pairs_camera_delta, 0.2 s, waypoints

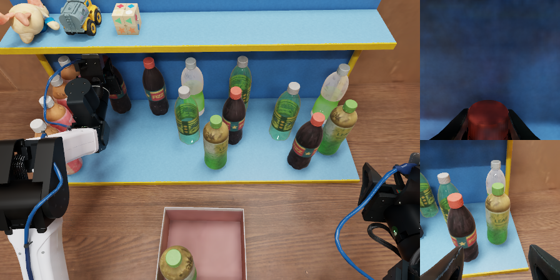R 314 56 516, 8 -63 77, 100 6 -6, 51. L -296 -216 789, -4 -87 49, 100 -4 2, 29. Camera 741, -1 -56 -83

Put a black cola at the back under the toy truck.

R: rotation rx=+0.0 ry=-0.1 rz=+0.0 grip=+1 | L: position x=+1 y=-3 z=-4 rotation rx=+0.8 ry=+0.3 rz=+0.3 grip=+22
